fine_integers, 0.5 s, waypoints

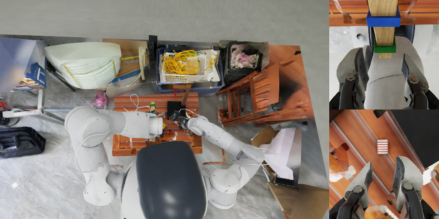R 382 -94 63, 28 43 -86, 84 -54 0, 28. L 244 72 271, -2 2 -100, 6 -100 -2, 49. Camera 73 3 1325, 30 1 -95, 4 -100 0
38245,-9382,6261,-24642,-13452,-6758,2802,24426,7208,27086,-31167,-965,311,4898

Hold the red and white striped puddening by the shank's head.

39406,-7088,1582,-24694,-13580,-6460,3628,24396,7215,27079,-31162,-966,335,4994
